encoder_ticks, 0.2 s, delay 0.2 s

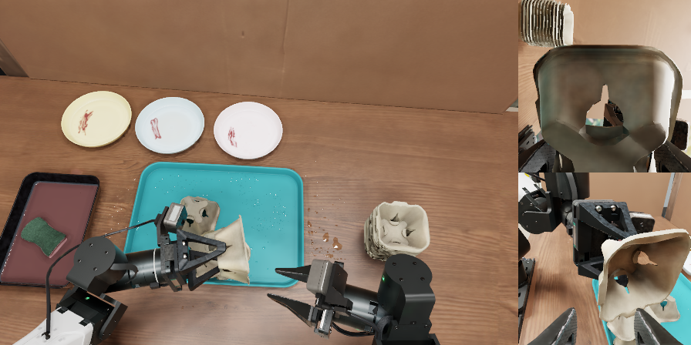R joints 6 39 29 -18 -67 -28, 172 -75 264, 24 95 -19, 97 -24 3, 37. L joints -20 65 16 49 55 -94, 217 22 239, 24 -97 1, 7 3 100, 61. Camera 51 -42 847, 47 2 -88, 7 -100 2
2120,2495,2380,1840,1281,1727,37,1815,2786,2228,2607,2675,976,61

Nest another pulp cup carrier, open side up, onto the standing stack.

2127,2505,2376,1835,1266,1740,38,1826,2770,2229,2619,2695,976,20
